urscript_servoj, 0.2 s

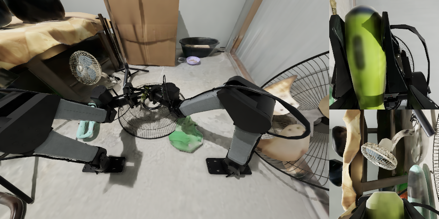R joints 49 111 59 52 -2 90, 355 116 206, 63 78 -1, 0 -1 -100, 31. L joints -8 86 25 70 63 -96, 298 117 216, 32 -94 6, -5 5 100, 47. Camera -69 -3 548, 62 2 -78, 1 -100 -1
servoj([0.8619, 1.9341, 1.0237, 0.9064, -0.0302, 1.5699]) # right
rq_move(175) # right
servoj([-0.1365, 1.5089, 0.4343, 1.2204, 1.1019, -1.6692]) # left
rq_move(132) # left

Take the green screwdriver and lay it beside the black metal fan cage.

servoj([0.8621, 1.9335, 1.0159, 0.9497, -0.0300, 1.5675]) # right
rq_move(255) # right
servoj([-0.1365, 1.5137, 0.4328, 1.2206, 1.1007, -1.6670]) # left
rq_move(131) # left
